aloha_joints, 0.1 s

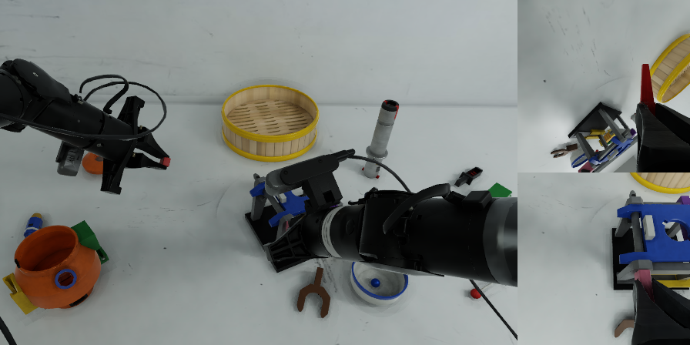R joints 42 98 -55 -47 17 59, 345 -43 101, 59 27 -76, 43 -90 1, 12. L joints -1 111 -83 -43 47 -48, 466 175 129, 40 -51 -76, 83 -16 54, 13. Camera 14 19 515, 74 -1 -67, 0 -100 1
[-0.020, 1.937, -1.453, -0.759, 0.819, -0.844, 0.13, 0.730, 1.710, -0.965, -0.814, 0.298, 1.022, 0.12]

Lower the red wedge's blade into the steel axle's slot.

[-0.059, 1.952, -1.468, -0.861, 0.848, -1.002, 0.00, 0.730, 1.710, -0.965, -0.814, 0.298, 1.022, 0.08]
